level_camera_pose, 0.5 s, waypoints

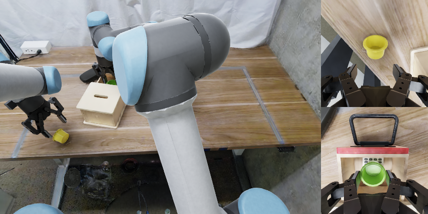R -215 644 705, 0 100 0, 98 0 -18, 47. L -382 645 453, 39 90 -19, 43 0 90, 66. Camera 736, 0 76 65, 100 -1 0
R446661426500600500598500482047 L404661363539590481543500590066

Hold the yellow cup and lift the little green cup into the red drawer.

R446661426500600500598500481062 L404661364538591482543500590066
